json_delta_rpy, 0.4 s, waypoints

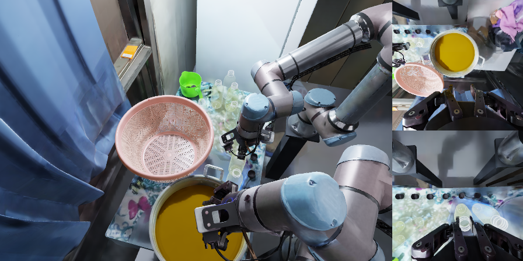R 293 18 172, -1 -1 -100, 5 100 -1, 28. L 372 358 443, 51 -2 -86, 3 100 0, 52. Camera 356 505 1036, 13 -53 -84, -97 -24 0

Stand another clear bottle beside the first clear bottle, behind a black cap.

{"right": {"position": {"x": 4.4, "y": -3.4, "z": 40.6}, "rotation": {"roll": 0.2, "pitch": -0.6, "yaw": 0.0}, "grip": 0.64}, "left": {"position": {"x": 0.2, "y": 0.8, "z": -0.2}, "rotation": {"roll": 0.0, "pitch": 0.2, "yaw": 0.1}}}
